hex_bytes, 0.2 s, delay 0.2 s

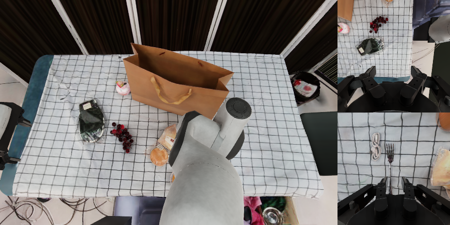R 217 776 187, 6 100 -1, -100 6 1, 34. L -371 487 106, -1 100 -1, -4 -1 -100, 85. Camera 840, 2 93 37, 100 -3 0

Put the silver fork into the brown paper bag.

7FF7FC7FF80C8027F599D800800800800800800004
